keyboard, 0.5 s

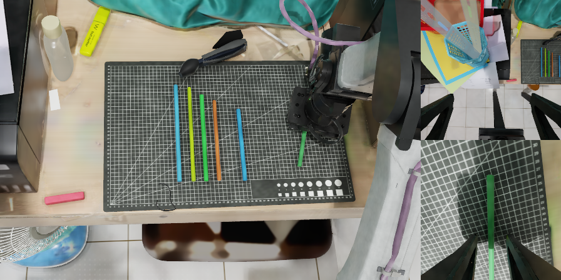R 268 824 406, 4 99 16, 98 -1 -20, 34. L -283 393 260, -4 88 47, 100 1 8, 90. Camera 845, 10 91 41, 99 -11 0

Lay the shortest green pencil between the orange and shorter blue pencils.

R> a2 f1
